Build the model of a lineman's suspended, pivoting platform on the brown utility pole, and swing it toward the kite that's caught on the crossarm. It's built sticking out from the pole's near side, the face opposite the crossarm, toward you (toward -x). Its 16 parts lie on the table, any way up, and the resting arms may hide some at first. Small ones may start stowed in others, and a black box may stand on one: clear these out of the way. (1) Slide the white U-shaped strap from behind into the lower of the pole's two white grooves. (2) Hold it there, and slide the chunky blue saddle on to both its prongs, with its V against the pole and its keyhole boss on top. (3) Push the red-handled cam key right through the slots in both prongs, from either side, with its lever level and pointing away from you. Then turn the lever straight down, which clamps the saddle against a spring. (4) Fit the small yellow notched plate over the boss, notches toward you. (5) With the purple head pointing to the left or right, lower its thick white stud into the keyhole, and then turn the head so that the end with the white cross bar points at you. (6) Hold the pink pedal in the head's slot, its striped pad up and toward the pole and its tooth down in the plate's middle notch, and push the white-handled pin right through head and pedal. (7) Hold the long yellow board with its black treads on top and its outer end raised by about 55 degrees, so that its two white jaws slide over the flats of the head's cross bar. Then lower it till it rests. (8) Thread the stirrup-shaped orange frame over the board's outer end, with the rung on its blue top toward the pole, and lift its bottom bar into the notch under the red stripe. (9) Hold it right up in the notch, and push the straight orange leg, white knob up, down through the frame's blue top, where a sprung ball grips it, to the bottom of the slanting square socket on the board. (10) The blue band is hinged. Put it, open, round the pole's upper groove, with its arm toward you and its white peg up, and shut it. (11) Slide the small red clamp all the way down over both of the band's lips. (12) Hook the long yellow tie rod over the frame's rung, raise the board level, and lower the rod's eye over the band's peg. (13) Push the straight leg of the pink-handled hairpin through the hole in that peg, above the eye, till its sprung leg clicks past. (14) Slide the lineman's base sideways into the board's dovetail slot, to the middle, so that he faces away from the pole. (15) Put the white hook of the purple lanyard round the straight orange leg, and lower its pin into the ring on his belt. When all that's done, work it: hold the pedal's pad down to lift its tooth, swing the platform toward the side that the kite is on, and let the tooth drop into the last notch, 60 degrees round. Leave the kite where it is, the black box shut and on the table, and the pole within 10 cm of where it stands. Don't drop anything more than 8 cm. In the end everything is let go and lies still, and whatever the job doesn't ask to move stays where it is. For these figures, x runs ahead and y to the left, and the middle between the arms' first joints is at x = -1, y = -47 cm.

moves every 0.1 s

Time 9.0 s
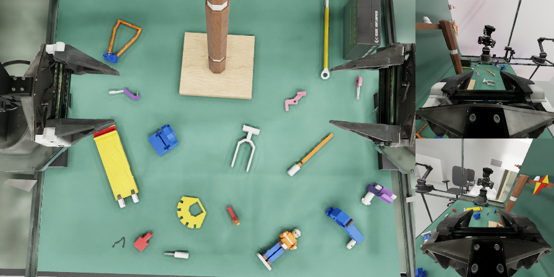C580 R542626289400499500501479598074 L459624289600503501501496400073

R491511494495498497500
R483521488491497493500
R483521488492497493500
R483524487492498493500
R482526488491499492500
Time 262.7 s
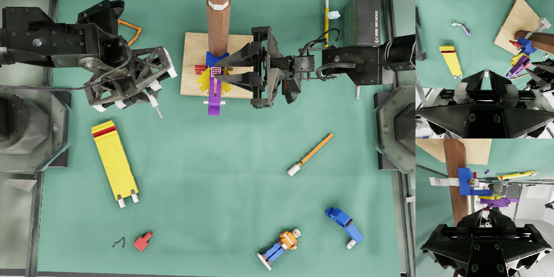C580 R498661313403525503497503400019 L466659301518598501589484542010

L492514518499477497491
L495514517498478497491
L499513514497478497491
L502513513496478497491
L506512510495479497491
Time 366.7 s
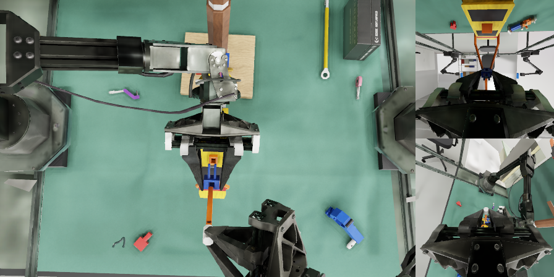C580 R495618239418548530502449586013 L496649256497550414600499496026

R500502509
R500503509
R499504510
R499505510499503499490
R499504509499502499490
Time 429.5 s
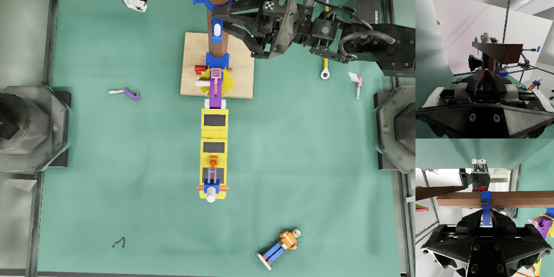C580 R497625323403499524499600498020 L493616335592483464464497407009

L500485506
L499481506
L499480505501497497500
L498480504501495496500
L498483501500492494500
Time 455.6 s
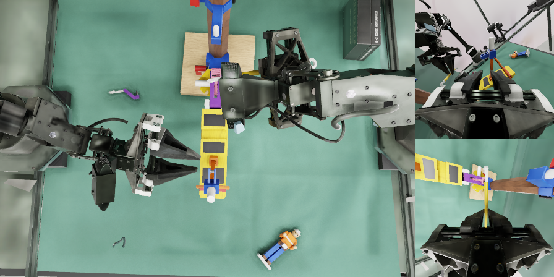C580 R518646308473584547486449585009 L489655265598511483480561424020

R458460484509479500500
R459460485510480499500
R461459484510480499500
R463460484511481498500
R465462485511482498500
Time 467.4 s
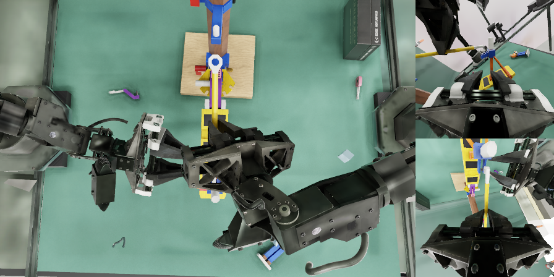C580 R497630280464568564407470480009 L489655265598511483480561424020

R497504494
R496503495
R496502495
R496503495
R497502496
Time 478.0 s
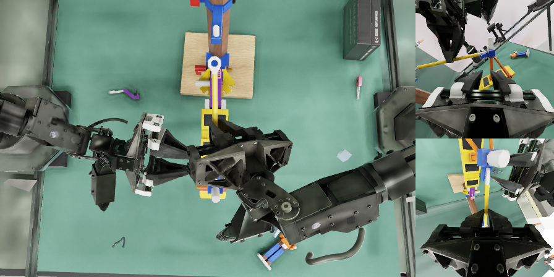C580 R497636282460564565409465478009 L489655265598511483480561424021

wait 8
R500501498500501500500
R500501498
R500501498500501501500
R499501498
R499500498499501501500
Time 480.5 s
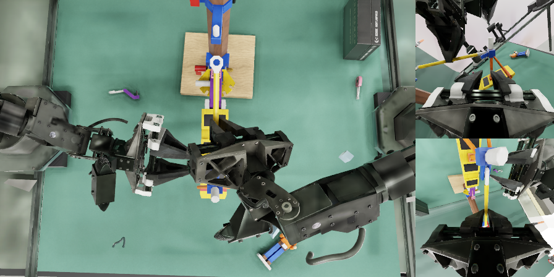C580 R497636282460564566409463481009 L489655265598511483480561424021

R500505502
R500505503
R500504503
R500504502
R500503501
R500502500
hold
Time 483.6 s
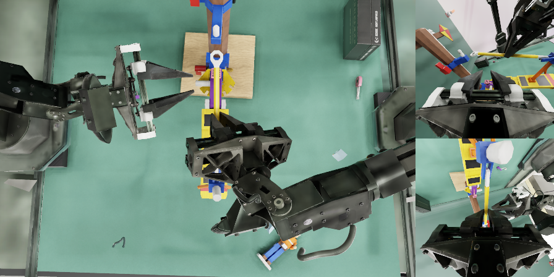C580 R498636284465564568407467483009 L488635299597512520513546412021

R497490502 L501478528496491499500
R498489504501501501500 L501475531495489498500
R498488505502501501500 L501477529495490498500
R498486505 L502480525496492499500
R497486505501501501500 L502481522496493499500
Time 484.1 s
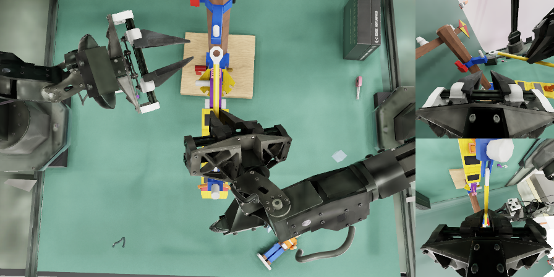C580 R497634285466563570407468483009 L488628311594513533525540412021

R497489505 L502487514497495499500
R497489506 L501491506
R498488507501500502500 L502494501
R498486508 L502494500
R498486509 L502494500
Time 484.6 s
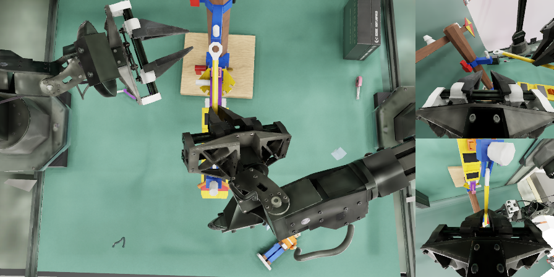C580 R497633286466562571407469482009 L488626313592514536528538412021

R499485510 L502494500
R499483511 L502495500
R500482511499501502500 L501497500
R500481511498501503500
R500482510497500503500
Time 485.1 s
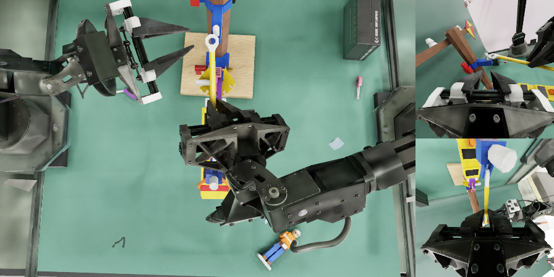C580 R497631289467562571406470483009 L488625313593513535528538412021

R501482509497500503500
R501483509497500503500
R501483508498500503500
R501483507498501504500
R501484506498501504500
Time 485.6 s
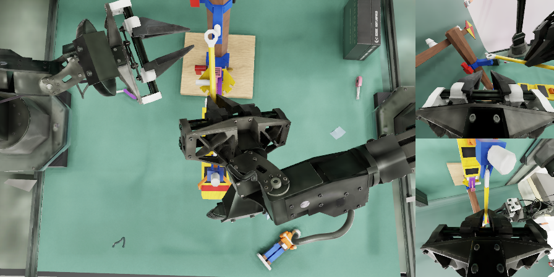C580 R497630290466564569406470482009 L488625313593513535528538412021

R501486506499501503500
R501485507499501503500
R501485506499501504500
R500486506499501504500
R501488505
R500493503
R500497500
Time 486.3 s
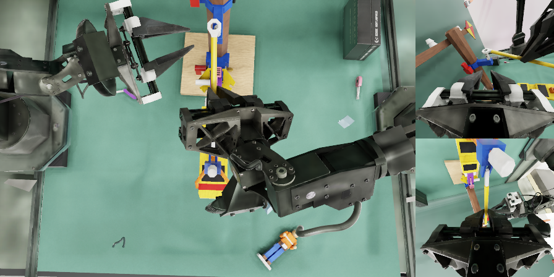C580 R497627292466563569407467484009 L488625313593513535528538412021

R500499498
R500500497
R500500497
R500500497
R499500498
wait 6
R501501500
R501501501499501500500
R501501501
R501501502498501500500
R502501502
R501501503497501501500
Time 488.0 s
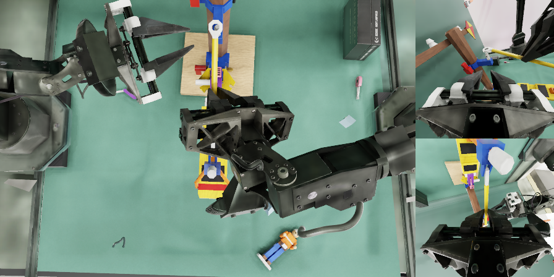C580 R497626292465564568407466484009 L488625313593513535528538412021

R501500504
R501502504
R502502504
R501504505498502500500
R502504505
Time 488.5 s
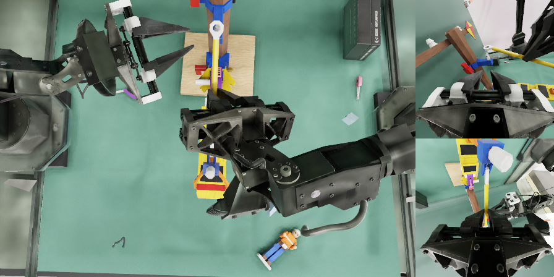C580 R497626291464565567408465485009 L488625313593513535528538412021

R501504504
R502502505
R502502506
R501503505
R501502503
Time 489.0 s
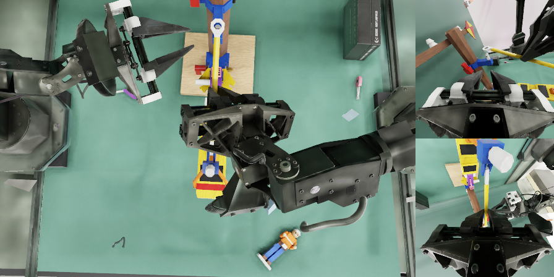C580 R497626292465566567408464486009 L488625313593513535528538412021

R501502501
R500503500
R501502500
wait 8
R499501501
R499501501499500500500
R500502501498500499500
R499501501
R499500501
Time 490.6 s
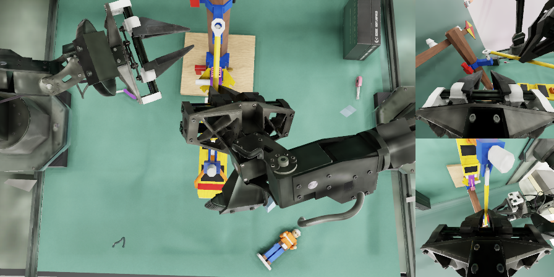C580 R497627293466567566407465488009 L488625313593513535528538412021

hold
hold
hold
hold
R499500499499499501500
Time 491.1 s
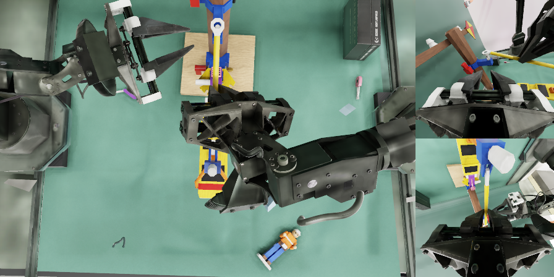C580 R497628293466567566407465488009 L488625313593513535528538412021

R499500500
R500501499498500501500
R501501499
R501501499
R501502499
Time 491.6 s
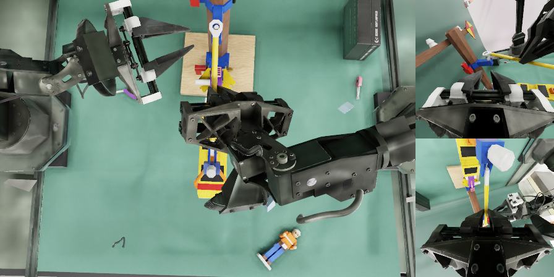C580 R497628293466568565407465488009 L488625313593513535528538412021

R501502500498500500500
R501503499
R501502499
R501502499498500501500
R501503500
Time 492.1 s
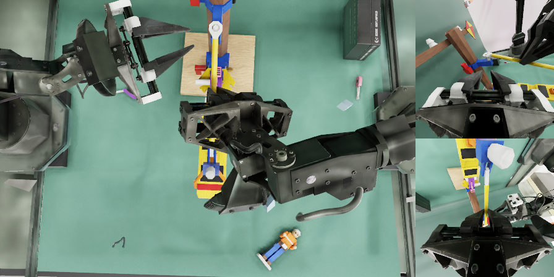C580 R497629293465570563407464488009 L488625313593513535528538412021

R501503500
R502504499498500500500
R502504499
R502505499
R502504499498500500500
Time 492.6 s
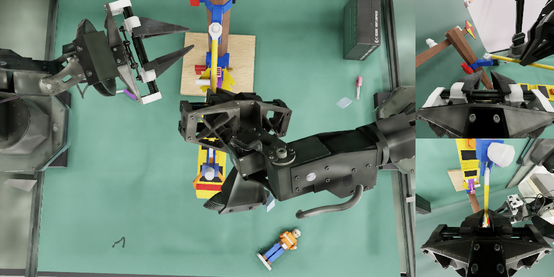C580 R496629292465571561407464489009 L488625313593513535528538412021

R502504499
R502505499
R502504499498500500500
R502504499
R502505498
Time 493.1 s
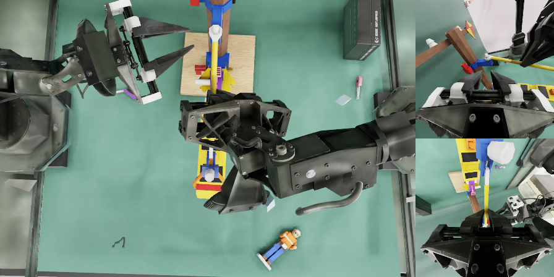C580 R496630292465572560407464490009 L488625313593513535528538412021

R502503500
R502502499
R502502499
R502503500
hold
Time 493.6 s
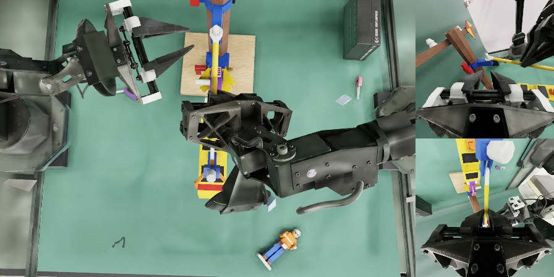C580 R497631292465572559407464490009 L488625313593513535528538412021

hold
hold
hold
R500501500
R500501500499500500500
R499501499
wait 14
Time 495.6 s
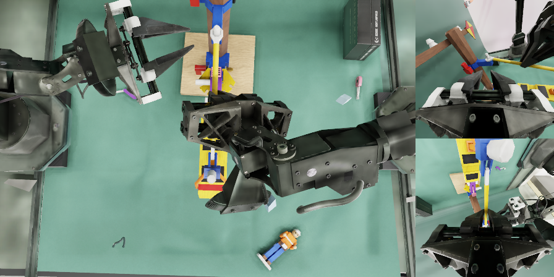C580 R497631292465573559407464490009 L488625313593513535528538412021

R500500500500500500513
R500501499500500500513
R500500500500500500508
hold
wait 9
R503493494
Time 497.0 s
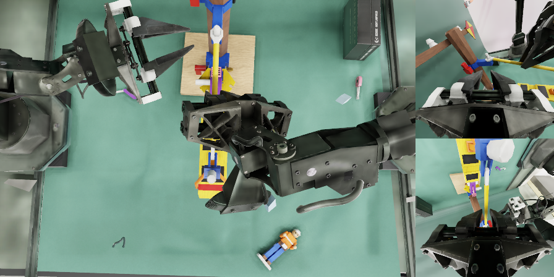C580 R497631292465573559407464491021 L488625313593513535528538412021

R506487487
R510485486499501501500
R512485487498502502500
R516490498496506503500
R518494509495509504500
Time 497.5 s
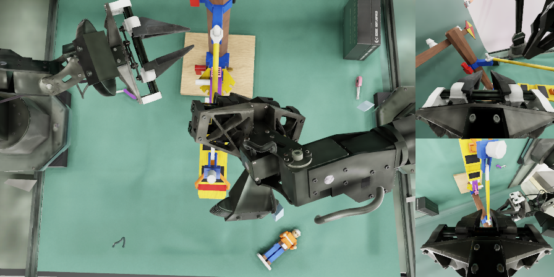C580 R501627290467574559408461497021 L488625313593513535528538412021

R523503518494513505500
R528510525493516505500
R531514528493518505500
R533515526492519504500
R523512517495512502500
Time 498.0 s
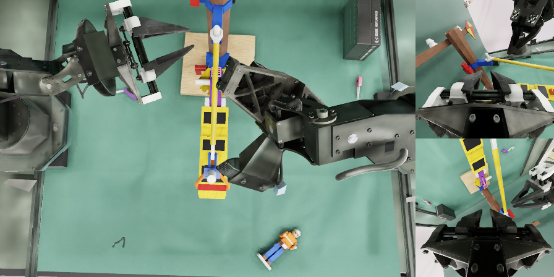C580 R512630301475577558415454525021 L488625313593513535528538412021

R523514516495512502500
R527517517494515504500
R522514514495512502500
R523515515495513502500
R526519516494515503500
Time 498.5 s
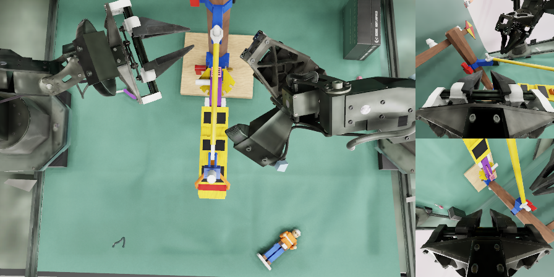C580 R522635308482581557425452546021 L488625313593513535528538412021

R530522519493519504500
R531525519492520503500
R531525518492520503500
R530526516492520503500
R528526515492520503500
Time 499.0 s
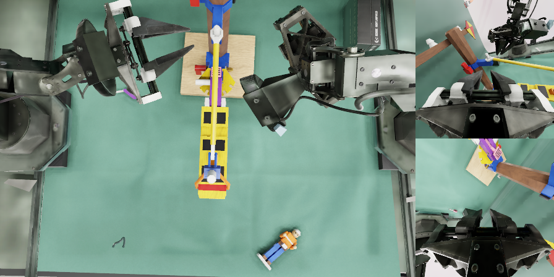C580 R534643316493586551448453572021 L488625313593513535528538412021

R528528513492520502500
R527527512492521502500
R526527511492521502500
R526527510492521502500
R526526509492521502500
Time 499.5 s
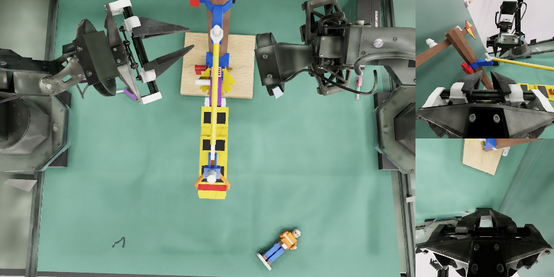C580 R545652322503591542478460589021 L488625313593513535528538412021

R525526507492520502500
R524525507493520502500
R524526505493521502500
R524525504493521502500
R524524503492521502500
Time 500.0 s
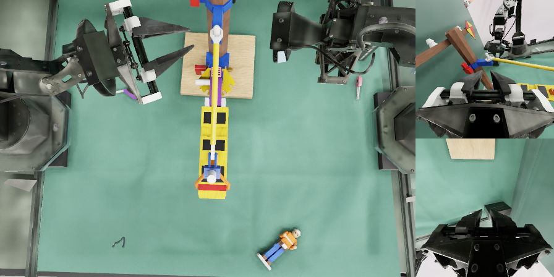C580 R554660326509595531511468594021 L488625313593513535528538412021

R523524502492521502500
R522523501493522502500
R522523500493522502500
R522522499493522502500
R522523498493521501500
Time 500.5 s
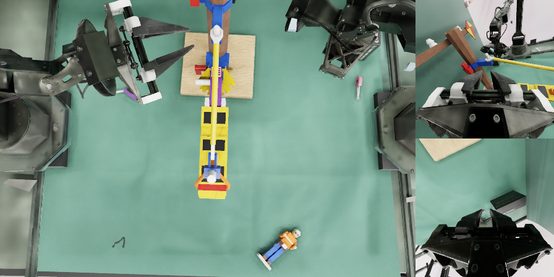C580 R563668328512598519545478587021 L488625313593513535528538412021

R521522498493521501500
R520522497493521501500
R520520496493522501500
R519520495493522501500
R519519494493522501500
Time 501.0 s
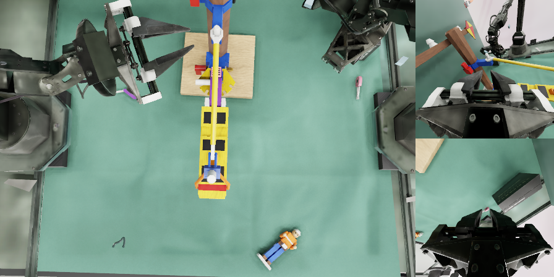C580 R570674328512599507572487568021 L488625313593513535528538412021

R518519494493521501500
R518518493493522501500
R517518492494522501500
R517518492494522501500
R516518491493522501500
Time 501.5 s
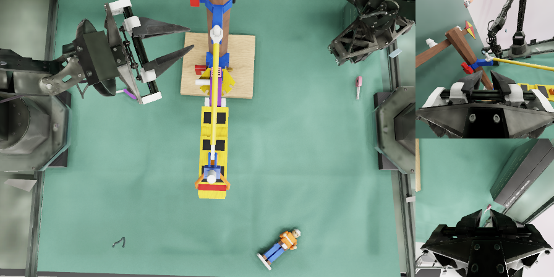C580 R576680327508600497592494540021 L488625313593513535528538412021

R516517491493522501500
R516517490493522501500
R511513491495514500500
R510512491495513500500
R509512491495513500500
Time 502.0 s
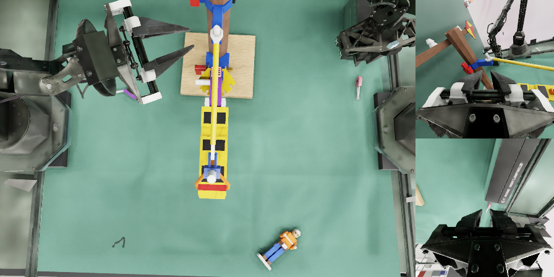C580 R580683326503599490599498514021 L488625313593513535528538412021

R510511491495513500500
R510511491495512500500
R509511491495512500500
R508511491495511499500
R507510491495510499500
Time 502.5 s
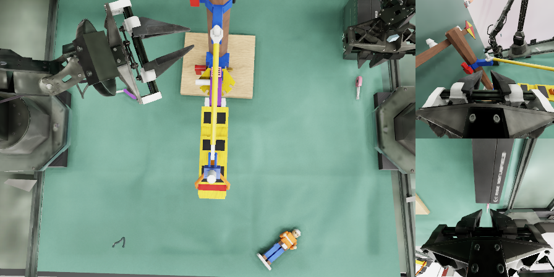C580 R583685325499599487600500495021 L488625313593513535528538412021

R507510490495510500500
R506509491496506499500
R505507492496503499500
R503506493497500499500
R504506493497500499500
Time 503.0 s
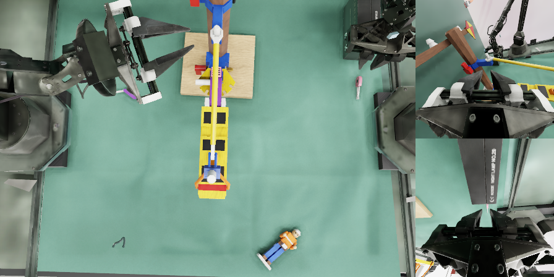C580 R584686325498599486599501488021 L488625313593513535528538412021

R503506493497500499500
R503506492497500498500
R502505495497500499500
R502504496
R501502497
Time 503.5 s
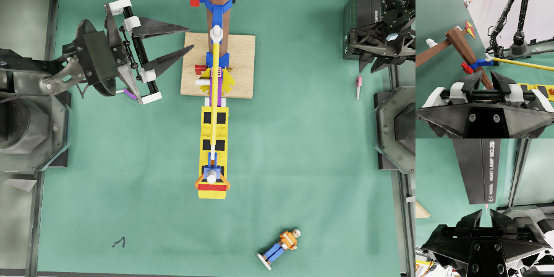C580 R585688323498599483599499488021 L488625313593513535528538412021

hold
hold
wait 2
R500507498501498500500
R500515496501497500500
R499519496501496500500
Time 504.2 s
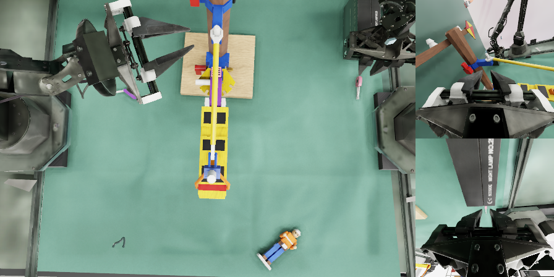C580 R585691322499599483599499489021 L488625313593513535528538412021

R499518496502496501500
R499514496501497501500
R498511497
R498510497
R498510497
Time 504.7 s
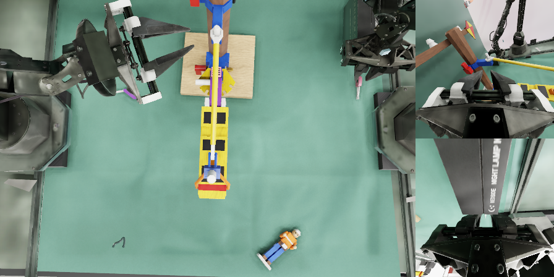C580 R585697321498599484600500491021 L488625313593513535528538412021

R499509497
R499507498
R499506497
R498507497
R498505498
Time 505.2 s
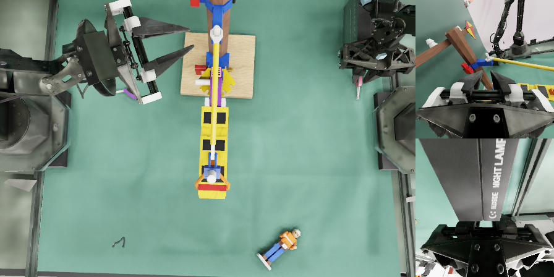C580 R585700321498599484600500491021 L488625313593513535528538412021

R498502499
hold
R499501498
R499501498
R499500499500499500495
R500500499500499500495
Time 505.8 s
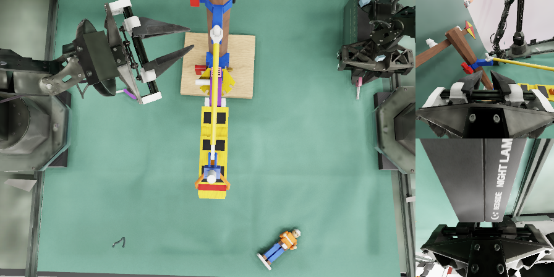C580 R585700321499599484600500492019 L488625313593513535528538412021

hold
hold
hold
hold
R500499500501500500491
R500500500500500500491
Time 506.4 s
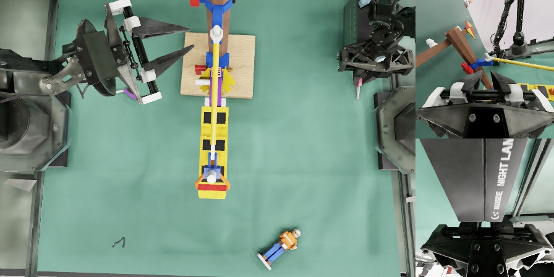C580 R585700320499599484600500493010 L488625313593513535528538412021

hold
hold
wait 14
R500489502
R500478504
R498473506501501501500
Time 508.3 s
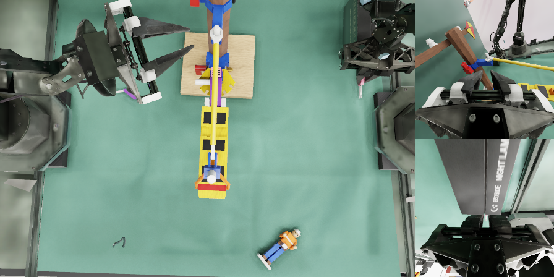C580 R585696320499599483600500493007 L488625313593513535528538412021

R496474507502501502500
R488479507503500505500
R480483506503499508500
R469487506504498512500
R460489505505497515500
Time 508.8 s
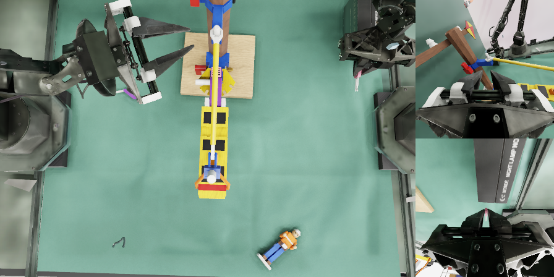C580 R578689322489598486599510494007 L488625313593513535528538412021

R468492504504497512500
R466491504504498513500
R462489504505498515500
R461489504505498515500
R459486503505498515500
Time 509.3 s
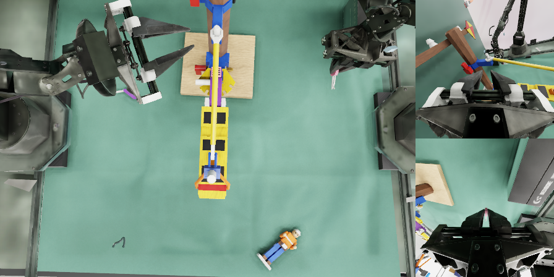C580 R564686323470595491595530497007 L488625313593513535528538412021

R458484504506499516500
R461485504506499515500
R460482503506500515500
R459480503506501516500
R460479502506501516500
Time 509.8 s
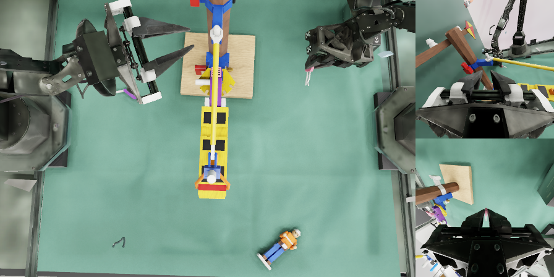C580 R548680323450587498587550500007 L488625313593513535528538412021

R456474502507502518500
R450469502508503520500
R447462503508505522500
R448460503508507522500
R453460502507511521500
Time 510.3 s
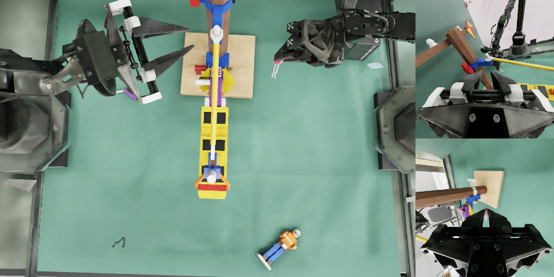C580 R528667324428568510569573501007 L488625313593513535528538412021

R457460501507513520500
R464463499506517516500
R471467498504520512500
R477473497503521508500
R482479498502521504500
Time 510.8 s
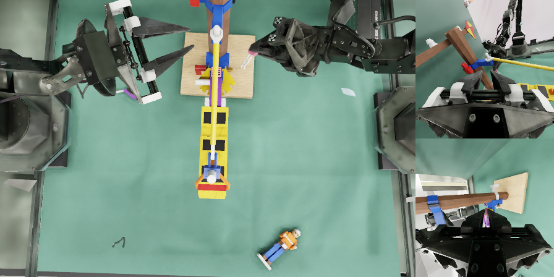C580 R515655323423552536552585490007 L488625313593513535528538412021

R490487497501522499500
R496492494501522496500
R501491494503522496500
R503490495506521496500
R503485497508520499500
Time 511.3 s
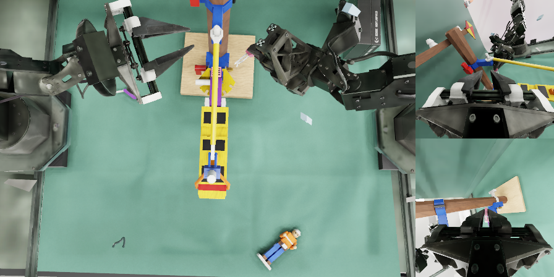C580 R515652321442554561551582475007 L488625313593513535528538412021

R503481498510518501500
R501474499512517504500
R500471500514516506500
R499467498515515509500
R498464496516514511500
